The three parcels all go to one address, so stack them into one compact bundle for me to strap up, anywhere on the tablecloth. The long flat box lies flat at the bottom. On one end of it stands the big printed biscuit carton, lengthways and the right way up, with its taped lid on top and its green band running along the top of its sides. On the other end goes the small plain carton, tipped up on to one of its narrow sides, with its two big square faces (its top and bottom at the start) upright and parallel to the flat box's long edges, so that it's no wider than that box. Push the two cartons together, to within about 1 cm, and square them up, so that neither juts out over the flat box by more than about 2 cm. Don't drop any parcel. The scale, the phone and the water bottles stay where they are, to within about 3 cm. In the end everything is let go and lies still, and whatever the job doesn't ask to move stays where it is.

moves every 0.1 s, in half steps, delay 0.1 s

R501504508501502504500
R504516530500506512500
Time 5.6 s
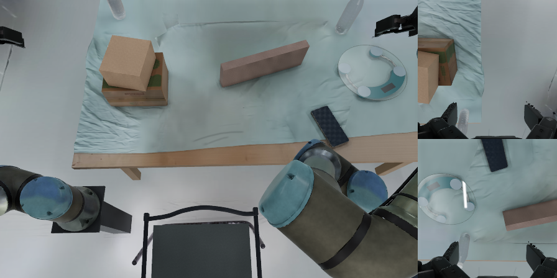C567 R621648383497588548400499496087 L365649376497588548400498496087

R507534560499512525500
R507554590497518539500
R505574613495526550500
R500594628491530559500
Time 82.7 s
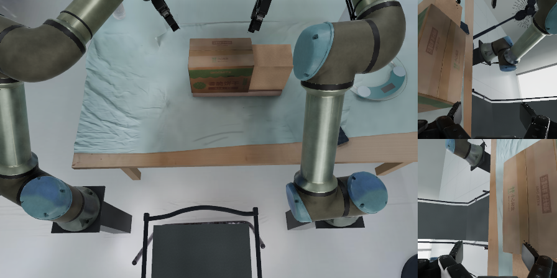C567 R535678412468559426496578563078 L474671410555545430497416445077

hold
hold
hold
hold
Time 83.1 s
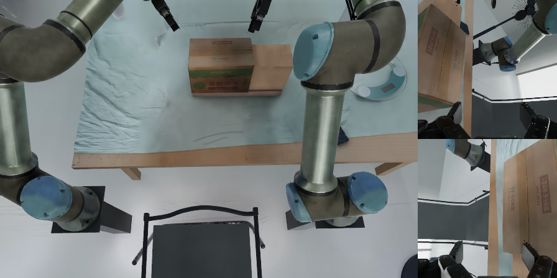C567 R535678412468559426496578563078 L474671410555545430497417445077

hold
hold
hold
hold
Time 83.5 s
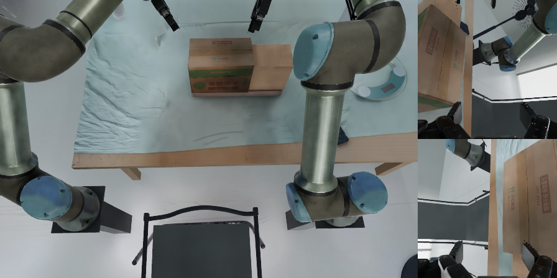C567 R535678412468559426496578563078 L474671410555545430497417445077

hold
hold
hold
hold
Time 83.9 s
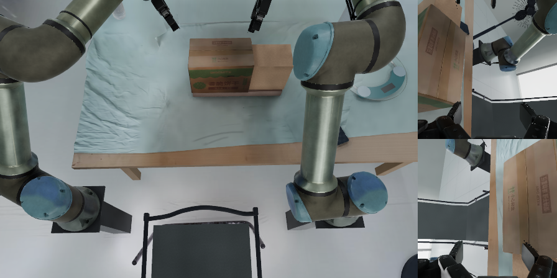C567 R535678412468559426496578563078 L474670410555545430497417445077

done
